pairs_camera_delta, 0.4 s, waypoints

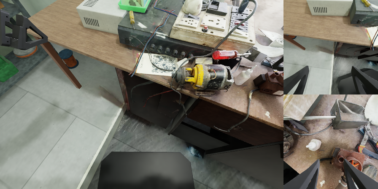R 434 -92 386, -10 9 99, 97 -23 11, 44. L -292 -155 329, 21 -19 96, 95 27 -16, 79. Base. Camera 410, 0 -49 -87

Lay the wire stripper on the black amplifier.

R: position x=+52 y=-9 z=+4 rotation rx=-2.9 ry=-1.2 rz=-6.9 grip=+1 | L: position x=+0 y=+0 z=+0 grip=+1 | base forward=+0 left=+0 turn_left=+0.0
